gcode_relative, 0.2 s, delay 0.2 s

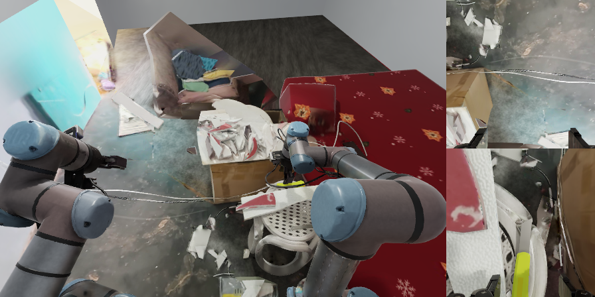R 542 -241 73, -1 0 -100, 100 5 -1, 67. L 372 407 409, 47 1 -88, 0 100 2, 88. Camera -69 41 974, 66 0 -75, -2 -100 -2

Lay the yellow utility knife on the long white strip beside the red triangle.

T1 G91 G1 X-0.6 Y0.4 Z-12.8 A0.0 B0.0 C-0.5 S34.0
